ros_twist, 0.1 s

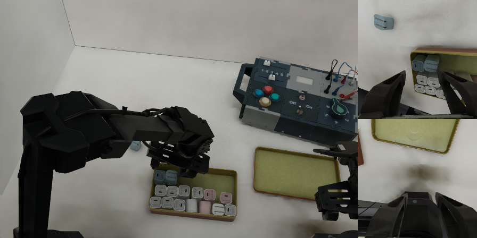R 105 -297 143, 0 0 -100, 1 -100 0, 52. L 244 75 73, 4 36 -93, -16 -92 -36, 60. Camera -110 44 820, 57 0 -82, 0 -100 0

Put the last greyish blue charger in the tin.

right_twist: {linear: {x: 0.000, y: 0.000, z: 0.000}, angular: {x: 0.00, y: 0.00, z: 0.00}}
right_gripper: {position: 0.052}
left_twist: {linear: {x: 0.107, y: 0.092, z: -0.006}, angular: {x: -0.29, y: 0.09, z: -0.33}}
left_gripper: {position: 0.052}
